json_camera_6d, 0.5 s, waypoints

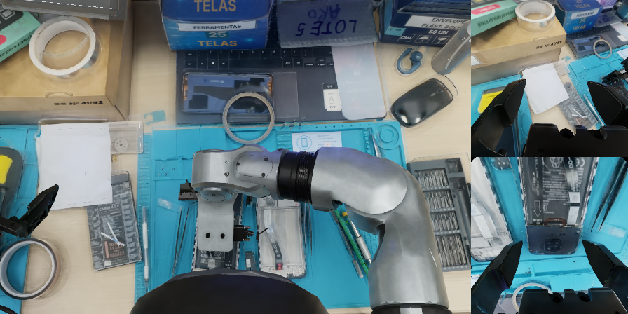R -24 67 670, 1 29 96, -100 -6 3, 81. L -270 30 521, 31 -59 75, 93 33 -13, 82. Camera 687, 0 -26 -97
{"right": {"position": [-0.024, 0.067, 0.670], "rotation": [-0.066, 0.956, -0.287, -0.998, -0.062, 0.026], "gripper": 0.081}, "left": {"position": [-0.270, 0.030, 0.521], "rotation": [0.170, -0.737, -0.654, 0.934, 0.332, -0.130], "gripper": 0.082}}

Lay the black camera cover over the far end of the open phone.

{"right": {"position": [-0.024, 0.053, 0.625], "rotation": [-0.069, 0.956, -0.284, -0.998, -0.064, 0.029], "gripper": 0.082}, "left": {"position": [-0.270, 0.030, 0.521], "rotation": [0.171, -0.737, -0.654, 0.934, 0.332, -0.130], "gripper": 0.082}}
